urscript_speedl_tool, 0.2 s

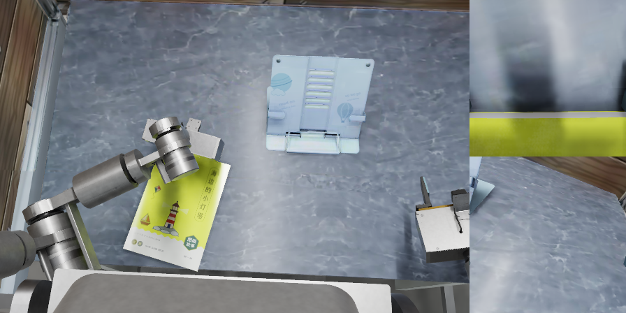R 409 803 227, 3 36 93, 95 -31 9, 82. L -94 942 349, 8 97 24, 96 -1 -29, 82. Camera 957, 0 94 33, 100 0 0

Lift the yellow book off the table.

speedl(in_tool([0.000, 0.000, 0.000, 0.00, 0.00, 0.00]), a=5) # right
rq_move(0) # right
speedl(in_tool([-0.048, -0.010, -0.012, 0.01, -0.05, 0.00]), a=5) # left
rq_move(0) # left
